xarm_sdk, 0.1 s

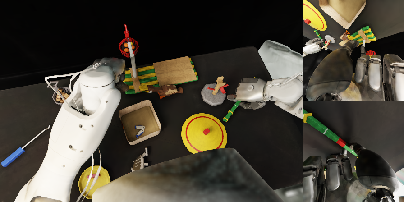R 454 -376 12, 15 -12 -98, -80 -60 -4, 10, tips -49 -81 196, -47 -99 196, -28 -75 100, -8 -78 94, 10 -86 82. L 547 55 167, 7 -14 -99, 99 13 5, 14, tips -44 84 192, -43 106 192, -26 77 97, -6 80 93, 13 86 84. Camera 180 34 788, 41 -8 -91, -20 -98 0
right.set_servo_cartesian([453.7, -376.1, 12.4, -177.5, -10.8, -53.5])
right.set_gripper_position(94)
right.move_thumb(-49.3, -81.3, 195.6)
right.move_index(-47.1, -99.3, 196.1)
right.move_middle(-28.3, -74.7, 99.6)
right.move_ring(-8.4, -78.0, 93.6)
right.move_little(9.9, -85.9, 81.8)
left.set_servo_cartesian([546.7, 54.5, 166.8, 176.9, 8.7, 97.1])
left.set_gripper_position(122)
left.move_thumb(-43.6, 83.7, 192.3)
left.move_index(-42.7, 105.7, 192.0)
left.move_middle(-25.9, 77.2, 97.3)
left.move_ring(-5.6, 79.5, 93.1)
left.move_little(13.2, 86.3, 83.9)

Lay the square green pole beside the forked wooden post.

right.set_servo_cartesian([453.9, -376.2, 13.2, -177.4, -10.8, -53.5])
right.set_gripper_position(297)
right.move_thumb(-50.4, -79.5, 196.6)
right.move_index(-47.6, -100.5, 196.7)
right.move_ring(-8.4, -78.1, 93.6)
left.set_servo_cartesian([546.9, 54.8, 167.0, 176.8, 8.7, 97.2])
left.set_gripper_position(133)
left.move_thumb(-43.4, 84.2, 192.0)
left.move_index(-42.5, 105.0, 191.7)
